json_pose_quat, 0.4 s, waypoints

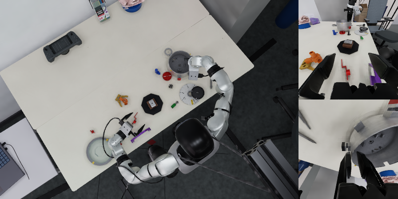R 345 -282 70, 21 -15 -97, 62 79 1, 14. L 254 130 70, 18 -95 -26, -98 -19 1, 81. Camera 76 163 1440, 17 -10 -98, -56 -83 -1
{"right": {"position": [0.345, -0.282, 0.070], "rotation": [0.125, 0.325, 0.937, -0.037], "gripper": 0.014}, "left": {"position": [0.254, 0.130, 0.070], "rotation": [0.388, 0.615, -0.503, 0.467], "gripper": 0.081}}

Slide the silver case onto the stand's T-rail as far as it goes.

{"right": {"position": [0.344, -0.284, 0.067], "rotation": [0.120, 0.325, 0.937, -0.040], "gripper": 0.000}, "left": {"rotation": [0.387, 0.616, -0.503, 0.467], "gripper": 0.082}}
